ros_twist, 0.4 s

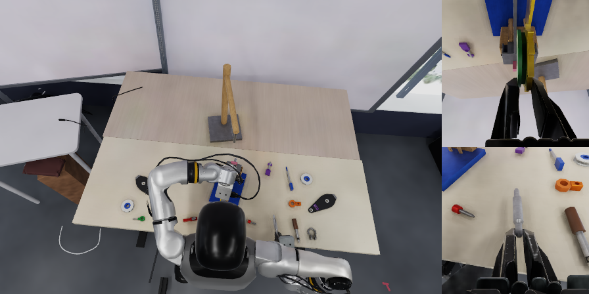R 106 -215 40, 85 11 -51, 13 -99 1, 7. L 295 -23 175, 49 -11 -86, 23 97 1, 13. Camera -91 8 1041, 49 1 -87, 7 -100 2

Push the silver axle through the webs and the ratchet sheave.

right_twist: {linear: {x: -0.001, y: -0.001, z: 0.004}, angular: {x: 0.00, y: 0.00, z: 0.00}}
right_gripper: {position: 0.000}
left_twist: {linear: {x: 0.000, y: 0.000, z: 0.000}, angular: {x: 0.00, y: 0.00, z: 0.00}}
left_gripper: {position: 0.000}
